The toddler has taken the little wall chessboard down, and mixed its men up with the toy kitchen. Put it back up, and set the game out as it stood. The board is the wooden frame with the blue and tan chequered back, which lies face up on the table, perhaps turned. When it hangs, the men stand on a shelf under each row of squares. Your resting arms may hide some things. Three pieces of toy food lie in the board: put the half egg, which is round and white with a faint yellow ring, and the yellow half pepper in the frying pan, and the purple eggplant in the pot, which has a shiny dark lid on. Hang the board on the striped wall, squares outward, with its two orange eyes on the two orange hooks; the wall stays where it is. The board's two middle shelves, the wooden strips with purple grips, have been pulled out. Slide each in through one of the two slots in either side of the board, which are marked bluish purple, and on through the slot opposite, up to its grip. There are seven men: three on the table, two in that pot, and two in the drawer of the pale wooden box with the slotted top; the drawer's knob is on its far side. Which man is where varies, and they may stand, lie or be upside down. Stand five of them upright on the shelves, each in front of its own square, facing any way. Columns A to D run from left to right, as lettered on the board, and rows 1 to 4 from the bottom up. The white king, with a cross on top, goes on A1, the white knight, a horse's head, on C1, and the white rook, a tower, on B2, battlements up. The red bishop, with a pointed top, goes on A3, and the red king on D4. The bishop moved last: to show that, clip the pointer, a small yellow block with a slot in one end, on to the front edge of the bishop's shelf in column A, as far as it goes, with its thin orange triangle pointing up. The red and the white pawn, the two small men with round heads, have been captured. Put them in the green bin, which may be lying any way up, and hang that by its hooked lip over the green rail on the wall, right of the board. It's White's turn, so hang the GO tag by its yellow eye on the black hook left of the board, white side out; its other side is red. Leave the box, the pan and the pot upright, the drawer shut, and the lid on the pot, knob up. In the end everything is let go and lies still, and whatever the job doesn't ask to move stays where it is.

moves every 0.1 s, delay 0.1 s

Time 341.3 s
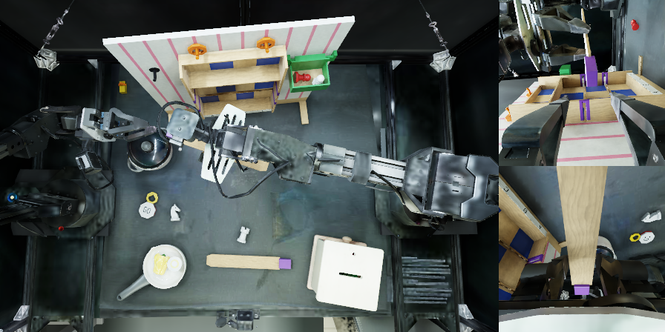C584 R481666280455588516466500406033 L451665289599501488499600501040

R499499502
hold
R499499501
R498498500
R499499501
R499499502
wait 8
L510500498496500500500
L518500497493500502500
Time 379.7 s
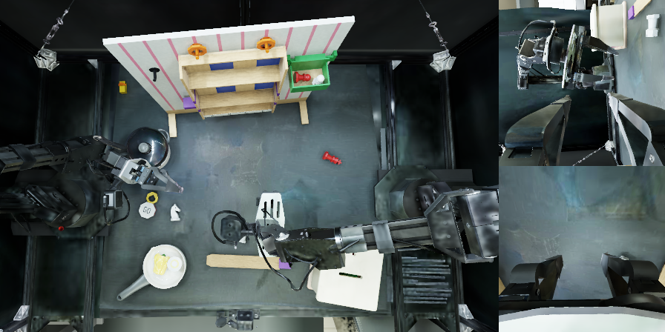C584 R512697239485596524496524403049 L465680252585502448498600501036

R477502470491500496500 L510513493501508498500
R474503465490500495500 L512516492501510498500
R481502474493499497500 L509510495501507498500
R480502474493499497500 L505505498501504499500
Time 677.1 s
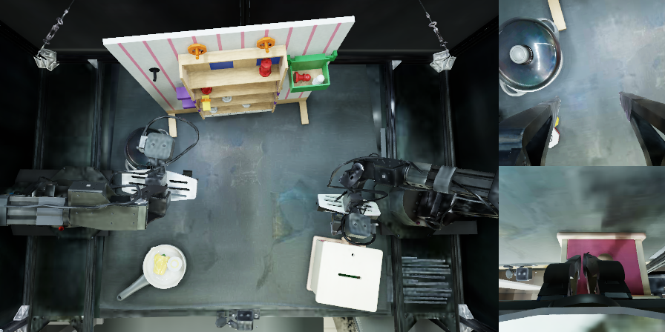C584 R562703226487565425599501484000 L458682265503592540599503488058

L473528472488507503500
L480521479491505503500
L480521479491504503500
L477525476490505503500
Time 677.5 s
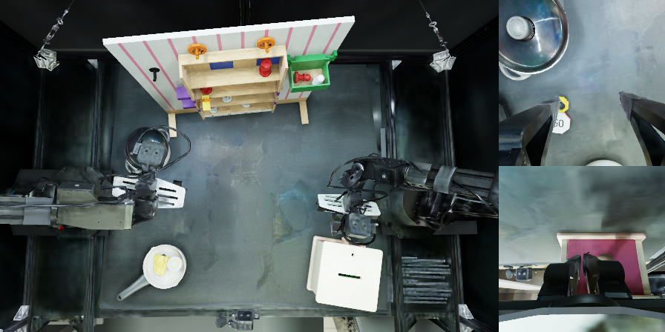C584 R562703226487565425599501484000 L451688259503596529598503482058

L473529472488506504500
L480521479491505503500
L479522479491505503500
L477523478490505503500
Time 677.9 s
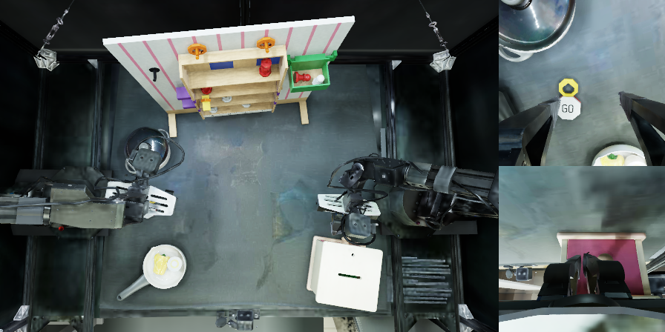C584 R562703226487565425599501484000 L444695252503598518597502475058

L476524477490505504500
L479521479491504504500
L485515485494502503500
L487513487495502503500
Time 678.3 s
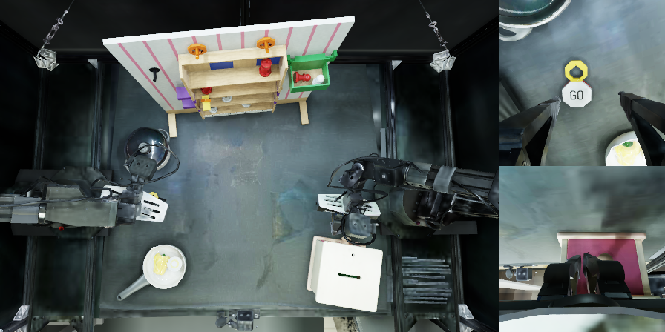C584 R562703226487565425599501484000 L438701247502600509596501471058

L488513488495502502500
L487513488495502503500
L488511489496502503500
L489510490496502503500
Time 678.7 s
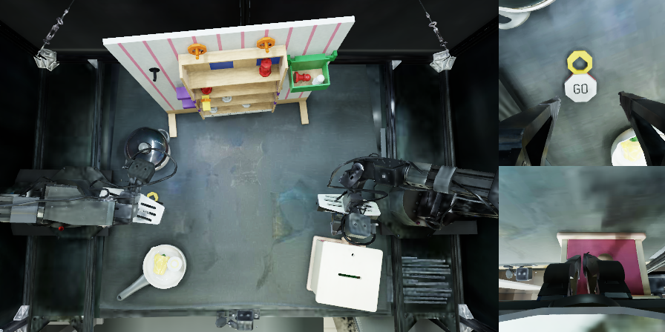C584 R562703226487565425599501484000 L436703244502600504595500469058

L489510491497502503500
L490509491497501503500
L491509491497501502500
L491509491497502502500
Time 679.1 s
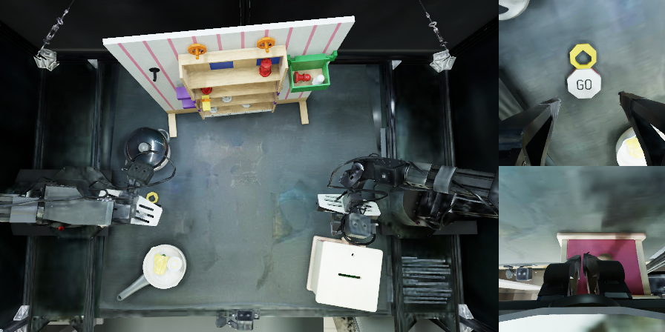C584 R562703226487565425599501484000 L434705243501600502595499468058

L492507493498502503500
L492506494498501503500
L493505495499500503500
L494505495
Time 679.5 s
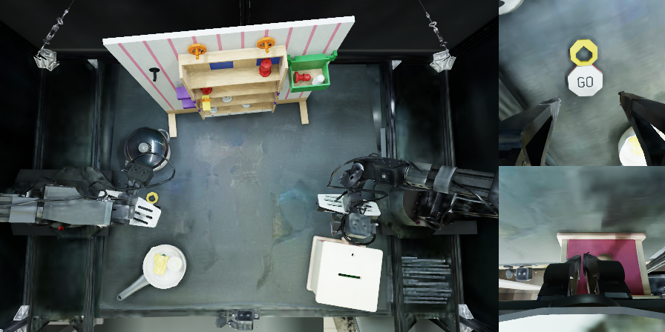C584 R562703226487565425599501484000 L434706242502600501594499467058

L495505496
L495505496
L495504496
L495504496
L495504496
L494505496
L495504496
L494505496
L494505496
L495504496
L495512496
L495520496499500502500
L495518496
L495518496
